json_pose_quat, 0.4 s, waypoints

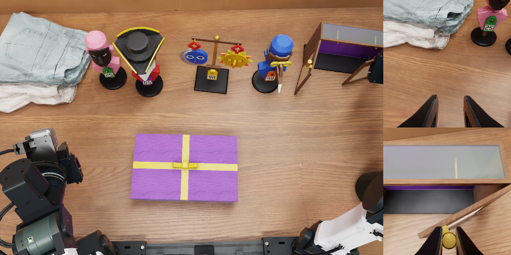R 454 -464 172, 72 -14 -67, -20 -98 0, 12. L 234 321 205, 81 15 -57, 19 -98 1, 22. Camera 34 33 899, 33 -1 -94, -2 -100 0
{"right": {"position": [0.454, -0.464, 0.172], "rotation": [0.040, 0.910, -0.090, 0.402], "gripper": 0.012}, "left": {"position": [0.234, 0.321, 0.205], "rotation": [0.041, -0.882, -0.087, -0.461], "gripper": 0.022}}

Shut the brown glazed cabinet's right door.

{"right": {"position": [0.488, -0.459, 0.172], "rotation": [0.049, 0.907, -0.121, 0.401], "gripper": 0.008}, "left": {"rotation": [0.041, -0.882, -0.086, -0.462]}}
